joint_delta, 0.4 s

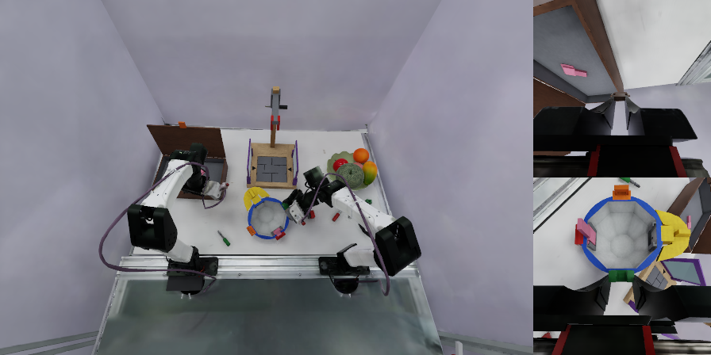R joints 28 78 50 -40 -45 -103, 217 -80 123, -11 74 -67, 67 55 49, 44. L joints -8 90 75 -75 -11 95, 283 335 149, 2 18 -98, -97 22 2, 20. Camera -132 25 973, 50 -2 -87, -1 -100 2

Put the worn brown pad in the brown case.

R500500500500500500456 L572608568549444508480
